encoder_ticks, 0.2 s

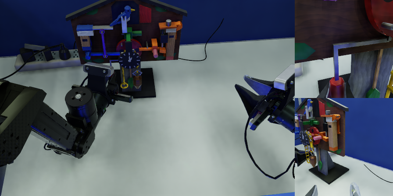R joints -10 96 22 85 -48 7, 375 -239 187, 77 63 9, 63 -78 0, 34. L joints -24 132 64 71 -3 2, 535 74 95, 94 -35 0, -35 -94 0, 15. Camera -43 22 618, 68 -6 -73, -9 -100 0
1932,3143,2302,3011,1498,2131,34,1771,3546,2774,2859,2009,2071,15

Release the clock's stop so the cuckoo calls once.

1932,3143,2303,3011,1498,2131,34,1772,3562,2777,2867,2009,2071,8
